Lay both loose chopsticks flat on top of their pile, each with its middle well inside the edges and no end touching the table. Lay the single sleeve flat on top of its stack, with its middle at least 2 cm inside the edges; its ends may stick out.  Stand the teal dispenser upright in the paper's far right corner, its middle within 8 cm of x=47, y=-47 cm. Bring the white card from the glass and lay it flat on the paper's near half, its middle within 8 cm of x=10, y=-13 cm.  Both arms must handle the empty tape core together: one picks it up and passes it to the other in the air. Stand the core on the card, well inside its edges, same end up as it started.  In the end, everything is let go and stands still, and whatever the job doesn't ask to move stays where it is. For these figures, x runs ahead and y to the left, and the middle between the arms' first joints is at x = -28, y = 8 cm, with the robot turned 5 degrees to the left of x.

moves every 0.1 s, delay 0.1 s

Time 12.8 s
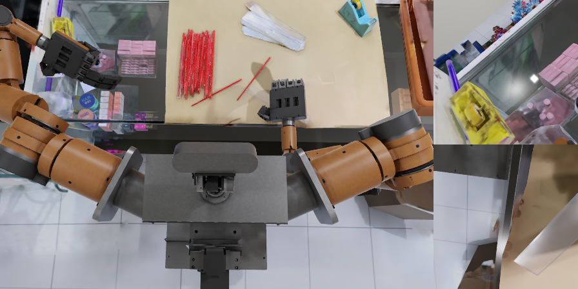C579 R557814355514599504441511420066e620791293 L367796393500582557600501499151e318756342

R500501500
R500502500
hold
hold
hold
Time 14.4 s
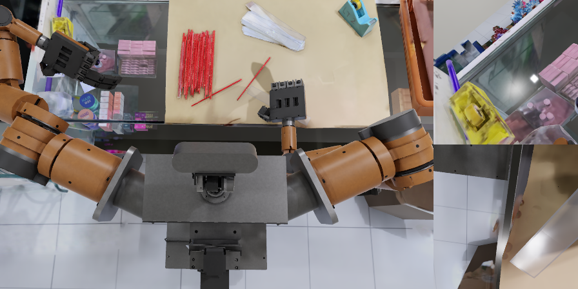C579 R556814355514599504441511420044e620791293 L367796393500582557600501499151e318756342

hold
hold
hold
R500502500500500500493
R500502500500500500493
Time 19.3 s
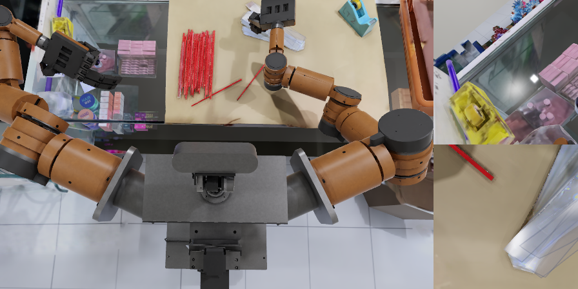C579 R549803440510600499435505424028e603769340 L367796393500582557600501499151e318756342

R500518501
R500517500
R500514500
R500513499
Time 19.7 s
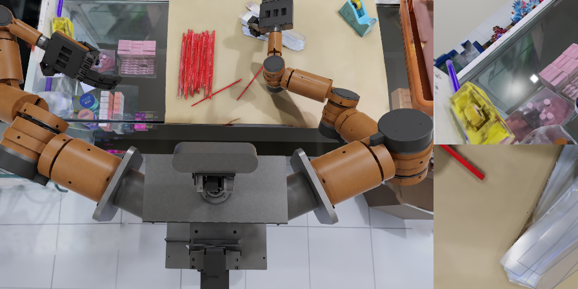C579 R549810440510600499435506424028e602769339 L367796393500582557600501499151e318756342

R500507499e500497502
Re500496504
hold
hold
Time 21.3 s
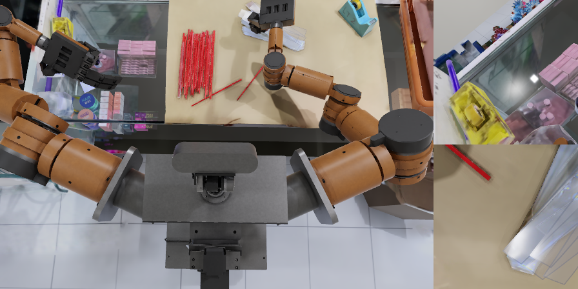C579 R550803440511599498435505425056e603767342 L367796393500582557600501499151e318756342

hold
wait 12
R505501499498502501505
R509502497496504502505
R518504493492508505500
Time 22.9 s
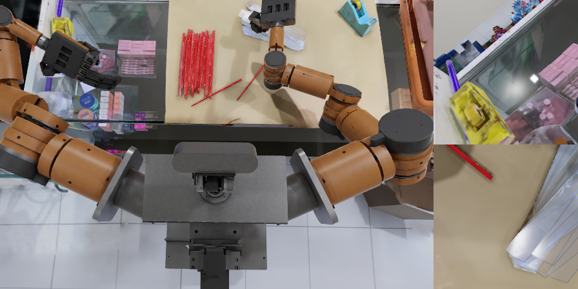C579 R551803440509599495433503426061e603767342 L367796393500582557600501499151e318756342

R527506489489512507500
R524509490490511506500
R520511492491509506500
R511511496495504503500
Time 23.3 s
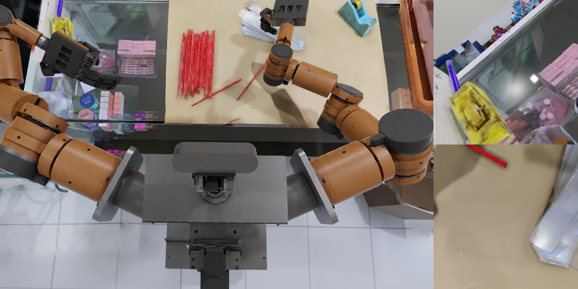C579 R561807435498598480422486439061e604767342 L367796393500582557600501499151e318756342

R502511500
R500506500
hold
hold
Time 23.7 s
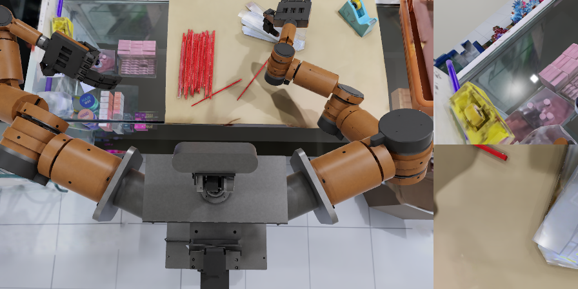C579 R563810435496597478421483440061e605768342 L367796393500582557600501499151e318756342

hold
R500502500
R500502500
R500500500
hold
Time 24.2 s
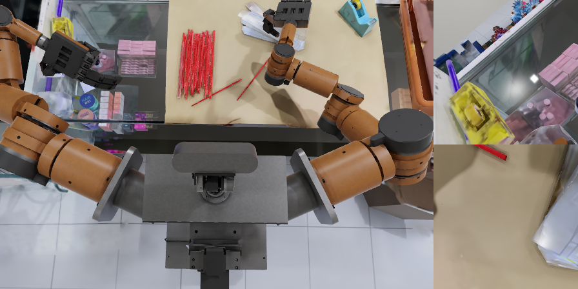C579 R563810435496597478421483440061e605768342 L367796393500582557600501499151e318756342

hold
R501499500
R501498500
hold
hold
hold
hold
R500501500
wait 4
R499500498500501500500
R499500496
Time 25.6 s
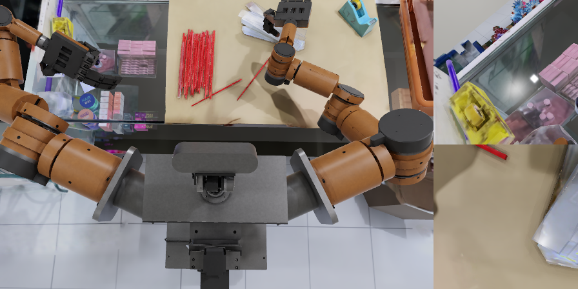C579 R563810435496597478421483441061e605768342 L367796393500582557600501499151e318756342

R498500494500503500500
R497501492500504500500
R496500491500503501500
R497500491500504501500
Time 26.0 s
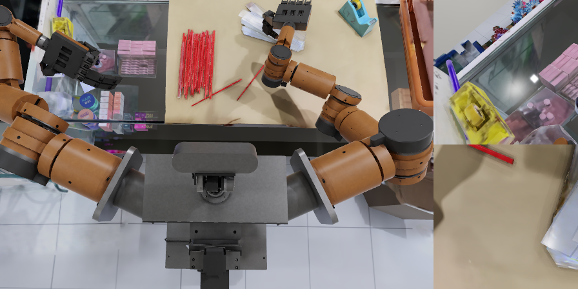C579 R562810432495597478419483444061e603768341 L367796393500582557600501499151e318756342

R498501494
R498501497
R499499498
R500497499e502495505
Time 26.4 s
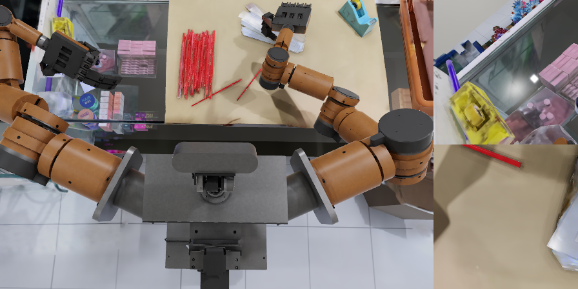C579 R561810430494597478417483447061e601768340 L367796393500582557600501499151e318756342

R500493500e503493507
R501488501
R500485501
R500484501
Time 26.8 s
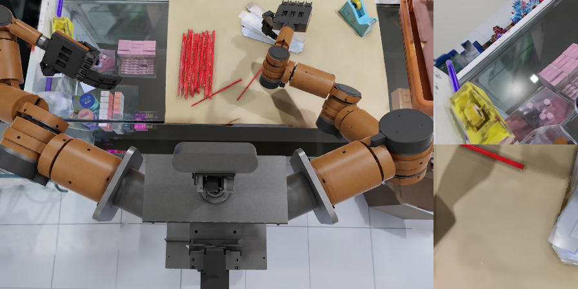C579 R562806429494597478417483447061e602767342 L367796393500582557600501499151e318756342

R499491500
R499498500
hold
hold
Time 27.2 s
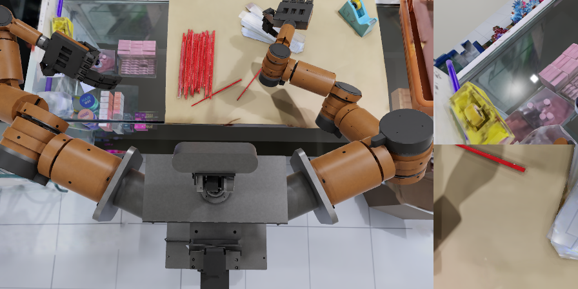C579 R561803429494597478417483447061e602766343 L367796393500582557600501499151e318756342

R499498500501498500474
R498495500501496500474
R495498499501487499500
R492502498501479499500
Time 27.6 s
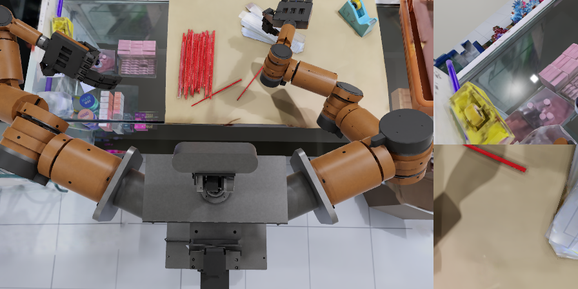C579 R560802429496598479421484440035e605767343 L367796393500582557600501499151e318756342

R492505494501476499500
R491506490502474498500
R492506483502474498500
R493506478501474499500
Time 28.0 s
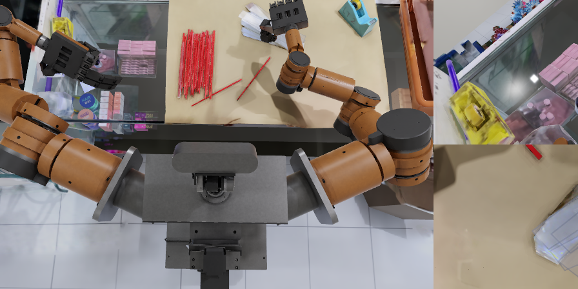C579 R555803426506598482450487414035e622770340 L367796393500582557600501499151e318756342

R494507474502474499500
R496507469502474498500
R498507467501476498500
R500507467501478498500
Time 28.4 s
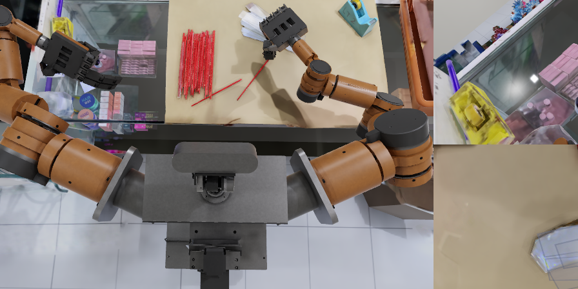C579 R551806413515598489489490401035e640771335 L367796393500582557600501499151e318756342

R501506476501485499500
R501503486501492500500
R501502493500496499500
hold
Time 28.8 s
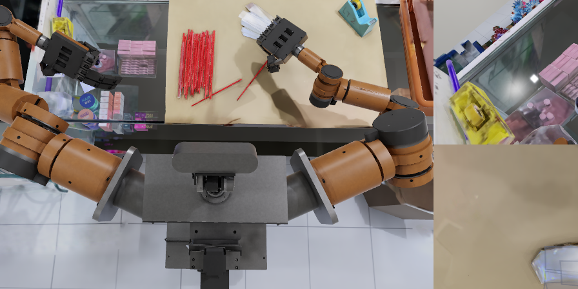C579 R550808404518598493510492401035e650769331 L367796393500582557600501499151e318756342

hold
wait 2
R502502503
R503505505
R505511507
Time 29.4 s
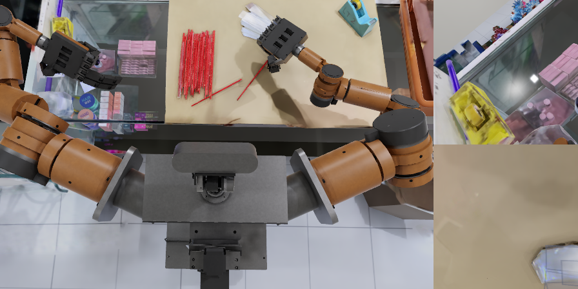C579 R551809404518598493510491401035e650768332 L367796393500582557600501499151e318756342

R506516509
R504513506
R501509501
R500505499
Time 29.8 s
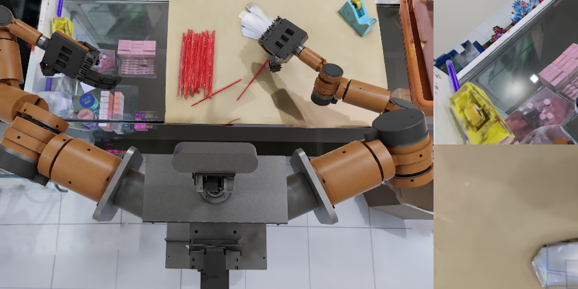C579 R553813407518598493510491401035e650770330 L367796393500582557600501499151e318756342

hold
hold
hold
R499499500
hold
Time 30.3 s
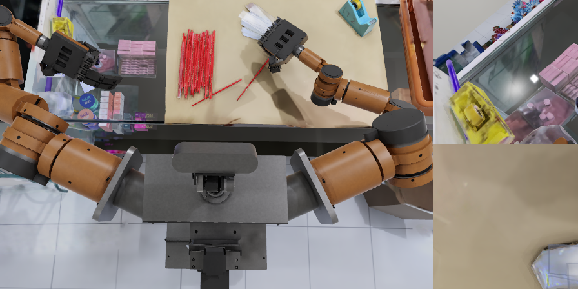C579 R553815407518598493510491401035e650771329 L367796393500582557600501499151e318756342

hold
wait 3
R497499496
R493500491
R488500484500499500500
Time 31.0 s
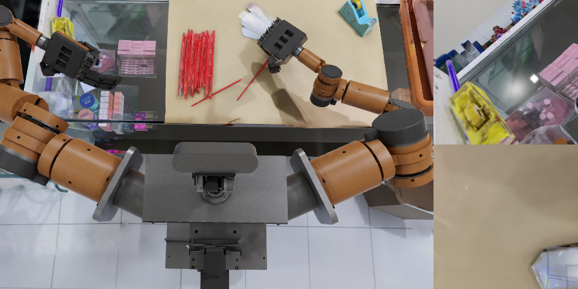C579 R552814406518598493510491401035e649771329 L367796393500582557600501499151e318756342

R484500479
R482500479500498501500
R482500479
R483501479500499500500
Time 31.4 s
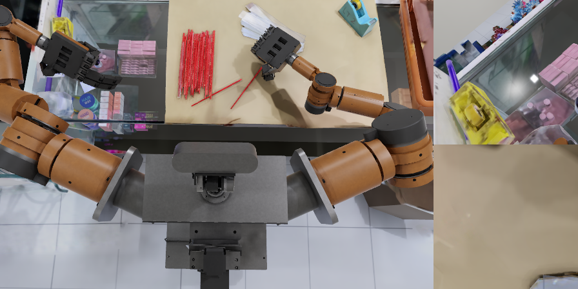C579 R545814397518598494512492401035e646774327 L367796393500582557600501499151e318756342

R482500478500498500500
R482500478
R482500479500498500500
R486500483
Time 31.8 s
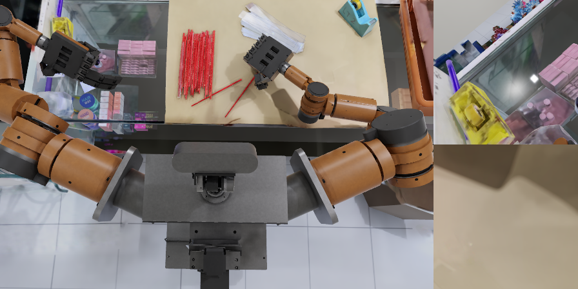C579 R537814388518598494514492401035e642777326 L367796393500582557600501499151e318756342

R489500487
R494500493
R499500498
hold
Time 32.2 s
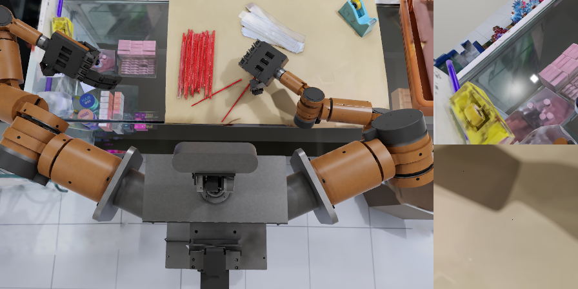C579 R533814384518598495515492401035e639778325 L367796393500582557600501499151e318756342

hold
hold
R503500503500499500500
R507501506500498500500
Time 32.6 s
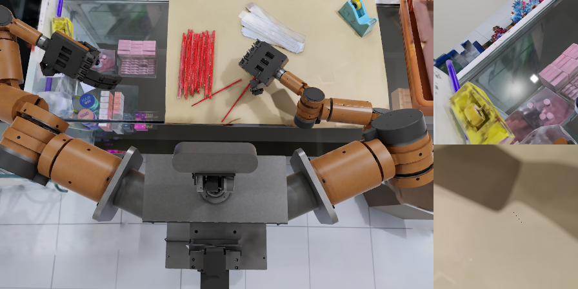C579 R533814384518598495515492401035e639778325 L367796393500582557600501499151e318756342

R507500502500497500500
R506500497500496500500
R501501494
R496500492
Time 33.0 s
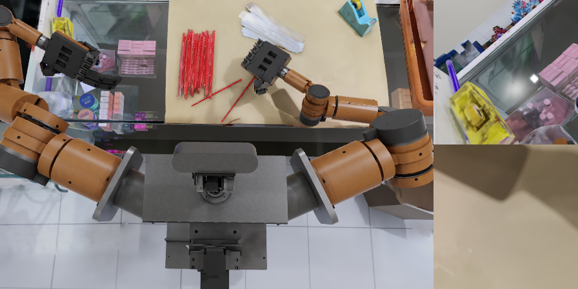C579 R536814384518598496520492402035e643776325 L367796393500582557600501499151e318756342

R490500486
R486500481
R485500479
R485500479
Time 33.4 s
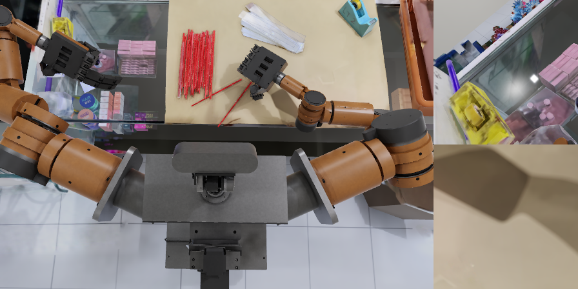C579 R531814378519598496520492402035e639779324 L367796393500582557600501499151e318756342

R485500479
R485500478
R485500478
R485500479
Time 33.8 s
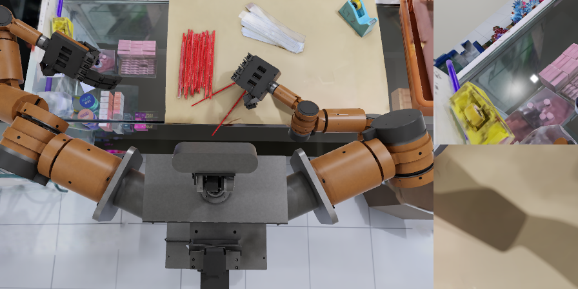C579 R526814370519598496520492402035e634782321 L367796393500582557600501499151e318756342

R488500484
R491500487
R495493493
R498485498
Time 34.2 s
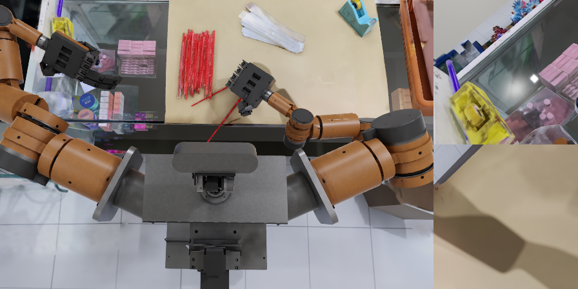C579 R520814363519598496520492402035e628784319 L367796393500582557600501499151e318756342

R487485486500492501500e495500501
R476488473500485503500e497500501
R468497464500481504500
R463505457501477504500
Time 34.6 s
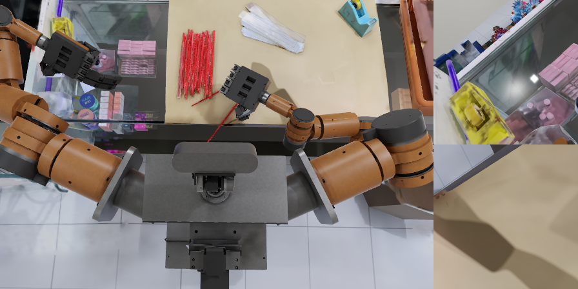C579 R512809354516599499536493407035e626783320 L367796393500582557600501499151e318756342

R463506456501476504500
R463506457501476503500
R465506461501478503500
R467505464501480504500
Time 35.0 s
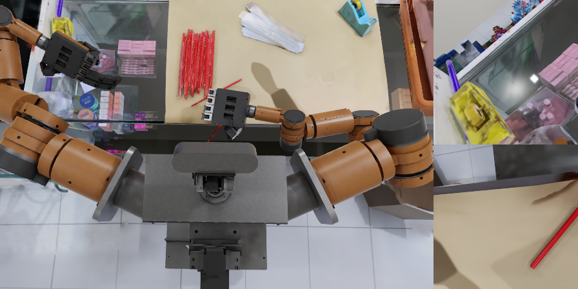C579 R495811335509599505568497427035e623781325 L367796393500582557600501499151e318756342

R478503476501487502500
R487502486500492501500
R494501493500496501500
hold
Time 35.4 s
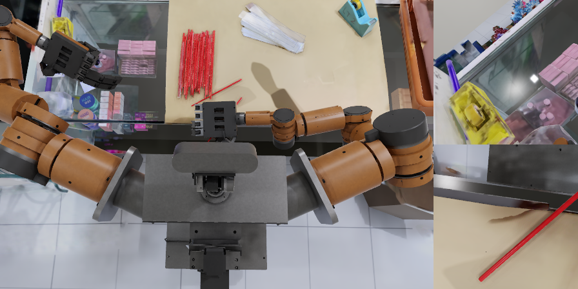C579 R486812325505600507580500441035e617780327 L367796393500582557600501499151e318756342

hold
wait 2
R499503497500501500489
R498507494500501500489
R499511494
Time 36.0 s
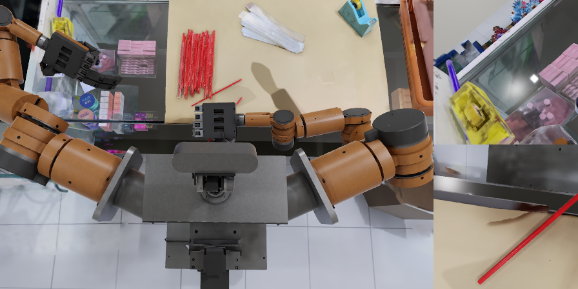C579 R486814324505600507580500440024e617781325 L367796393500582557600501499151e318756342

R499514496
R499512498
R500510500
R500505500
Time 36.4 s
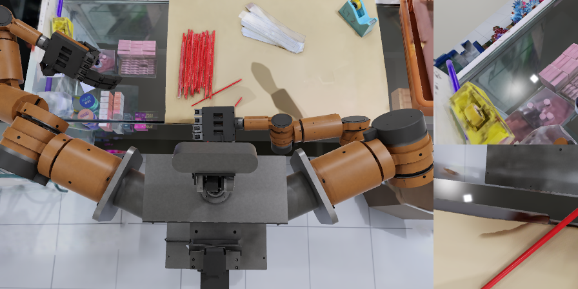C579 R485819323505600507580500440024e616784320 L367796393500582557600501499151e318756342

hold
hold
hold
R500500500500501500485
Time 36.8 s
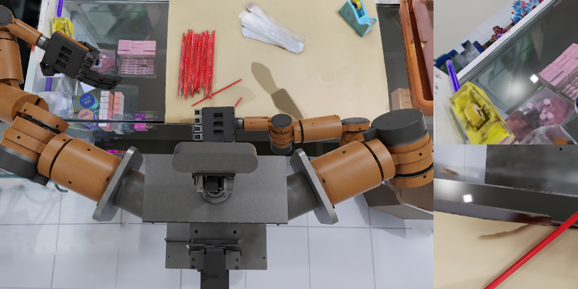C579 R485819323505600507580500440024e616785319 L367796393500582557600501499151e318756342

R500500500500501500485
hold
hold
hold
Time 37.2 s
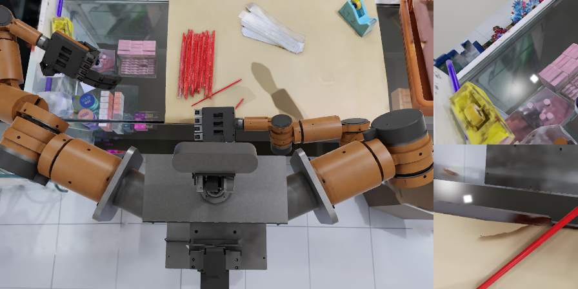C579 R485819323505600507580500439007e616785318 L367796393500582557600501499151e318756342

hold
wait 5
R500495500
R500489500
R501488500
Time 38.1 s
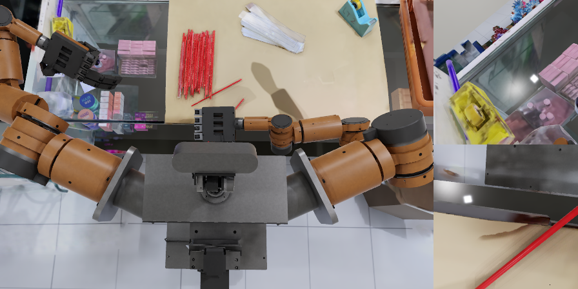C579 R485818323505600507579500439007e616784319 L367796393500582557600501499151e318756342

R501488500
R500493501
hold
hold
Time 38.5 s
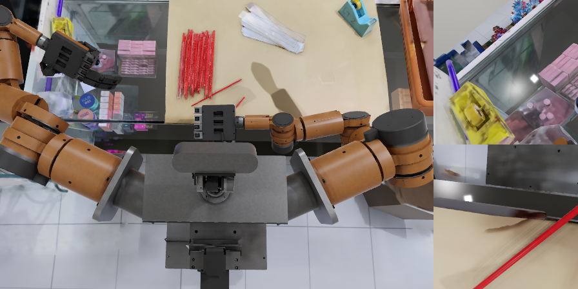C579 R485814323505600507579500439007e616782324 L367796393500582557600501499151e318756342

hold
R501497506
R501493513
R490492527
R480493538500502500500
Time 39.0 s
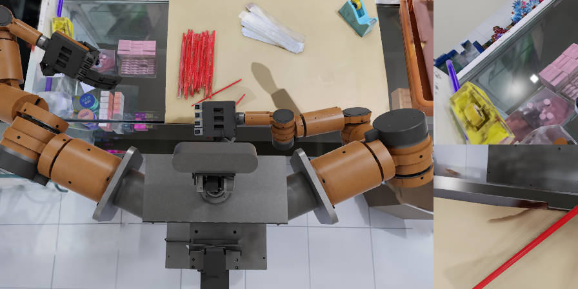C579 R485812328505600507579500439007e615780327 L367796393500582557600501499151e318756342

R473494542501504500500
R469495543501503500500
R469496542500503500500
R469496543500504500500
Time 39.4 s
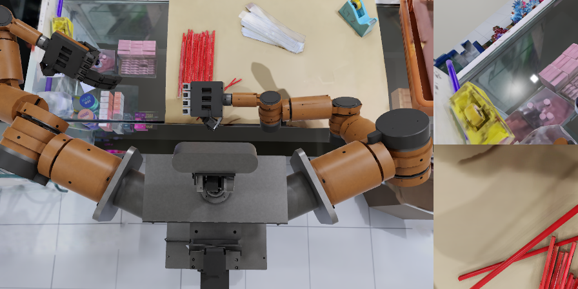C579 R473811347506600507577500436007e604774334 L367796393500582557600501499151e318756342

R469495542500503501500
R469496542500503501500
R472499537500503500500
R475500532500503500500
